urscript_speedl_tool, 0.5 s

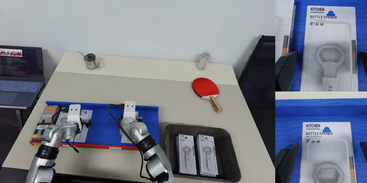R -13 694 402, 6 72 70, 100 -2 -6, 74. L -247 700 373, 1 77 64, 100 1 -2, 74. Camera 774, 2 78 63, 100 -3 0

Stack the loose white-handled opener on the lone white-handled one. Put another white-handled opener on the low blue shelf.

speedl(in_tool([0.045, 0.063, -0.075, -0.02, 0.04, 0.01]), a=5) # right
rq_move(23) # right
speedl(in_tool([0.055, 0.054, -0.066, -0.02, 0.07, 0.01]), a=5) # left
rq_move(23) # left
